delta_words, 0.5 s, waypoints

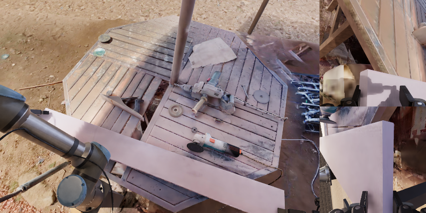R 564 963 -15, -83 51 24, 48 86 -16, 35. L -694 964 503, 74 60 30, 67 -70 -26, 55. Camera 1010, 0 87 50, 100 0 0

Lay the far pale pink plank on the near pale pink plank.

R down 6 tipaway 0 close 13 L left 1 down 5 near 1 tipaway 0 close 15
